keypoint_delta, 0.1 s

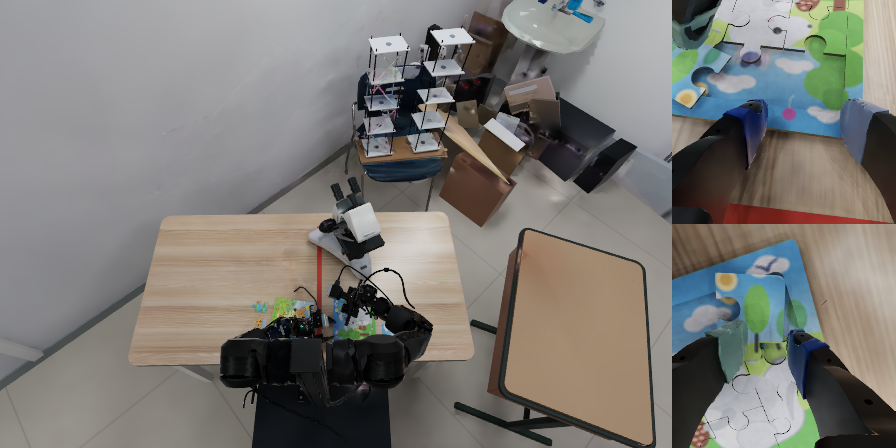R 44 1299 428, -29 94 16, 33 -6 94, 23. L 3 1313 346, 87 47 11, 12 0 -99, 41. Camera 1329, 0 86 51, 100 -1 0

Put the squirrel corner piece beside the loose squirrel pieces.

R510501494496497496492500488 L487511493487521500490521491
